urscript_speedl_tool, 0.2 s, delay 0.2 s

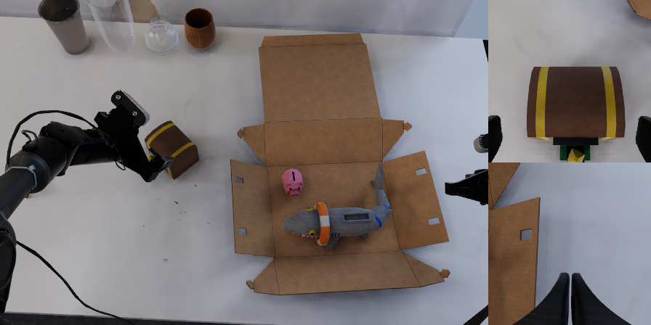R 432 733 325, -2 86 51, 100 -2 6, 1. L -168 757 410, 47 76 45, 67 3 -74, 99. Camera 857, 2 90 44, 100 -2 0

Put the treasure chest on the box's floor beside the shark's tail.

speedl(in_tool([0.000, 0.000, 0.000, 0.00, 0.00, 0.00]), a=5) # right
rq_move(252) # right
speedl(in_tool([0.000, 0.000, 0.000, -0.01, -0.01, 0.00]), a=5) # left
rq_move(0) # left
